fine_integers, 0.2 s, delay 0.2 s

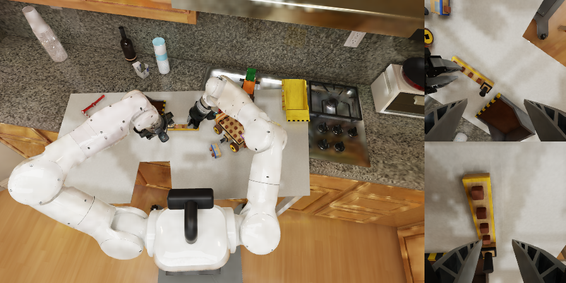R 533 43 94, 0 49 -87, -100 6 3, 37. L 418 138 225, 33 -5 -94, -52 83 -22, 66. Camera -117 -39 1085, 48 -3 -88, -3 -100 2
53260,4343,9351,-18736,20027,5252,3711,41820,13753,22491,-8211,27029,-2055,6623

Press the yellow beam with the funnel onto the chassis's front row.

54807,4008,9293,-19002,19539,5195,3800,41827,13780,22472,-8214,27038,-2066,6716
